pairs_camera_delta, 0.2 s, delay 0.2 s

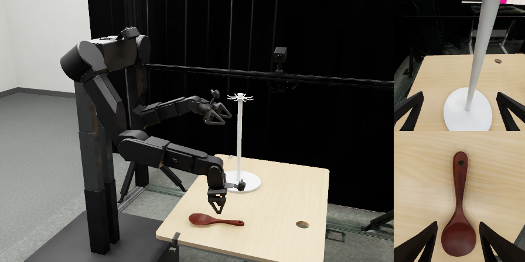R 85 291 1474, 11 94 34, -12 35 -93, 55. L 133 -54 1771, 87 44 -20, -37 32 -87, 99. Camera 849, 0 -94 -34

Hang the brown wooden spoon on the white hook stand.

R: position x=+5 y=+13 z=+3 rotation rx=-0.3 ry=+0.2 rz=-0.8 | L: grip=-1
